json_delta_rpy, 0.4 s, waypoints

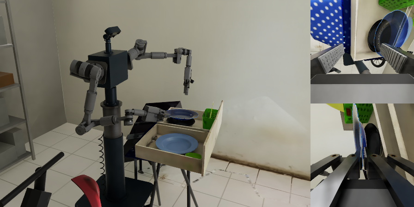R 414 -57 134, 52 79 -33, -18 -28 -94, 3. L 455 262 198, 5 -43 -90, 12 -89 44, 79. Camera 939 -1738 866, -32 88 -34, 94 34 0

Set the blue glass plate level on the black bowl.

{"right": {"position": {"x": -3.9, "y": 25.2, "z": -15.0}, "rotation": {"roll": 1.1, "pitch": -0.7, "yaw": 0.0}, "grip": 0.00}, "left": {"position": {"x": -0.2, "y": 0.0, "z": -0.2}, "rotation": {"roll": 0.1, "pitch": -0.1, "yaw": 0.1}, "grip": 1.00}}
